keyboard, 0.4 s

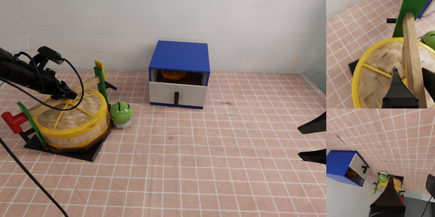R 286 303 237, -52 75 40, -36 23 -90, 55. L -288 368 478, 38 78 49, 78 1 -63, 39. Camera 510, 1 67 74, 100 -1 0

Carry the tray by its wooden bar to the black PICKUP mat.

L> a1 r55
